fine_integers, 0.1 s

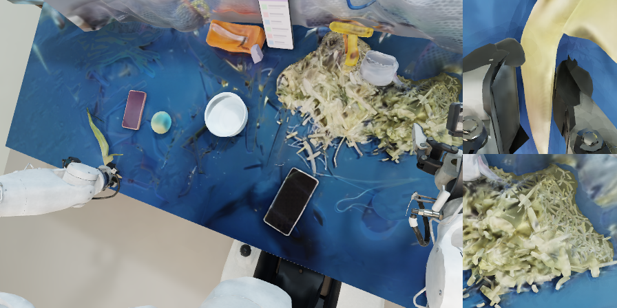R 463 -245 240, 82 11 -56, 14 -99 0, 120. L 160 625 18, 4 44 -90, 99 -16 -3, 14. Camera 333 -126 775, 0 41 -91, 26 -88 -40
46336,-24505,24039,-27103,-1928,-14489,12020,16045,62517,1761,-21221,-18005,-4690,1375

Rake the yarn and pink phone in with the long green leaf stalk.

46336,-24505,24040,-27103,-1928,-14489,12020,16113,62566,1576,-21196,-18015,-4690,0
